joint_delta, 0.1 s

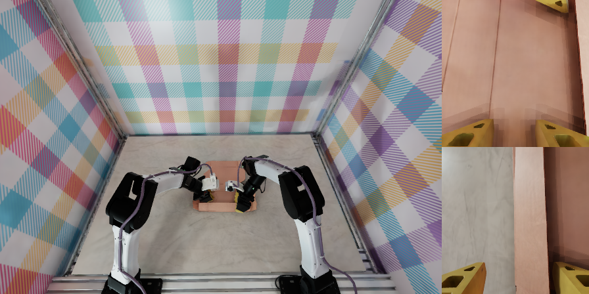R joints 22 128 89 -65 -38 -64, 300 -76 27, -41 50 -76, 88 -2 -48, 49. L joints -24 122 75 -23 35 58, 365 38 15, 1 -63 -77, -100 -2 0, 29. Camera -56 -8 860, 64 0 -77, -1 -100 -1

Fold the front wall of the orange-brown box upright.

R527430404623557542501 L501501493502500499501
